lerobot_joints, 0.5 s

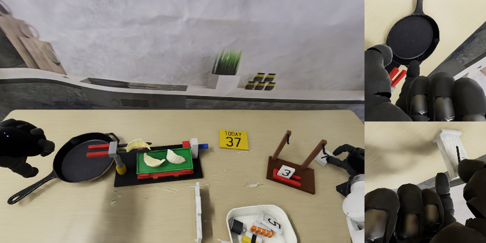R joints -80 -71 109 -56 -54 -2 -14, 542 -519 54, 70 38 -60, -49 87 -2, 23, tips -37 -148 184, -21 -173 184, -26 -129 97, -21 -133 86, 2 -125 79. L joints 95 -59 -104 -127 68 -35 -62, 413 332 222, 0 8 -100, 100 0 0, 33, tips -39 128 201, -18 166 196, -20 121 110, -9 124 99, -1 121 84. Camera 163 -12 615, 70 1 -72, 0 -100 -1
{"right_j1.pos": -80.3, "right_j2.pos": -70.5, "right_j3.pos": 109.1, "right_j4.pos": -56.0, "right_j5.pos": -54.5, "right_j6.pos": -2.0, "right_j7.pos": -14.0, "right_grip.pos": 24, "right_thumb_x.pos": -37.5, "right_thumb_y.pos": -147.8, "right_thumb_z.pos": 183.9, "right_index_x.pos": -20.8, "right_index_y.pos": -173.4, "right_index_z.pos": 184.1, "right_middle_x.pos": -25.6, "right_middle_y.pos": -129.2, "right_middle_z.pos": 97.4, "right_ring_x.pos": -20.9, "right_ring_y.pos": -133.4, "right_ring_z.pos": 86.3, "right_little_x.pos": 2.0, "right_little_y.pos": -124.8, "right_little_z.pos": 79.2, "left_j1.pos": 94.7, "left_j2.pos": -58.7, "left_j3.pos": -104.1, "left_j4.pos": -126.7, "left_j5.pos": 68.2, "left_j6.pos": -35.2, "left_j7.pos": -62.1, "left_grip.pos": 34, "left_thumb_x.pos": -38.9, "left_thumb_y.pos": 127.8, "left_thumb_z.pos": 201.1, "left_index_x.pos": -18.0, "left_index_y.pos": 165.8, "left_index_z.pos": 196.4, "left_middle_x.pos": -20.3, "left_middle_y.pos": 121.2, "left_middle_z.pos": 109.5, "left_ring_x.pos": -8.7, "left_ring_y.pos": 123.6, "left_ring_z.pos": 98.9, "left_little_x.pos": -0.5, "left_little_y.pos": 121.5, "left_little_z.pos": 84.1}

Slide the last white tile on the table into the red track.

{"right_j1.pos": -78.0, "right_j2.pos": -71.2, "right_j3.pos": 108.0, "right_j4.pos": -52.9, "right_j5.pos": -55.3, "right_j6.pos": -1.9, "right_j7.pos": -15.8, "right_grip.pos": 0, "right_thumb_x.pos": -29.1, "right_thumb_y.pos": -154.8, "right_thumb_z.pos": 181.0, "right_index_x.pos": -15.3, "right_index_y.pos": -163.3, "right_index_z.pos": 178.3, "right_middle_x.pos": -25.6, "right_middle_y.pos": -129.2, "right_middle_z.pos": 97.4, "right_ring_x.pos": -20.9, "right_ring_y.pos": -133.4, "right_ring_z.pos": 86.3, "right_little_x.pos": 2.0, "right_little_y.pos": -124.8, "right_little_z.pos": 79.2, "left_j1.pos": 94.7, "left_j2.pos": -58.7, "left_j3.pos": -104.1, "left_j4.pos": -126.7, "left_j5.pos": 68.2, "left_j6.pos": -35.2, "left_j7.pos": -62.1, "left_grip.pos": 34, "left_thumb_x.pos": -38.6, "left_thumb_y.pos": 127.1, "left_thumb_z.pos": 201.2, "left_index_x.pos": -18.3, "left_index_y.pos": 166.3, "left_index_z.pos": 196.6, "left_middle_x.pos": -20.3, "left_middle_y.pos": 121.2, "left_middle_z.pos": 109.5, "left_ring_x.pos": -8.7, "left_ring_y.pos": 123.5, "left_ring_z.pos": 98.9, "left_little_x.pos": -0.5, "left_little_y.pos": 121.5, "left_little_z.pos": 84.2}
